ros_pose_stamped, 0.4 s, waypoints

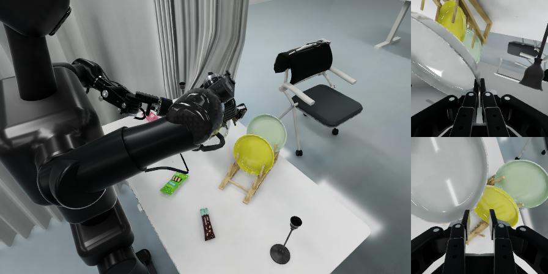R 497 -76 317, 43 25 -87, 88 -32 35, 28. L 469 103 255, 84 -37 -38, 25 91 -33, 5. Camera 41 -600 901, 41 61 -68, 83 -56 0
right_pose: {position: {x: 0.4968, y: -0.0761, z: 0.3166}, orientation: {x: 0.772, y: 0.581, z: 0.257, w: 0.032}}
right_gripper: {position: 0.0284}
left_pose: {position: {x: 0.4688, y: 0.1029, z: 0.2547}, orientation: {x: 0.021, y: 0.832, z: -0.211, w: 0.513}}
left_gripper: {position: 0.0047}

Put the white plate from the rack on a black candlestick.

right_pose: {position: {x: 0.4961, y: -0.0774, z: 0.3147}, orientation: {x: 0.773, y: 0.580, z: 0.255, w: 0.031}}
right_gripper: {position: 0.0297}
left_pose: {position: {x: 0.4693, y: 0.1501, z: 0.2785}, orientation: {x: -0.031, y: 0.853, z: -0.191, w: 0.485}}
left_gripper: {position: 0.0000}
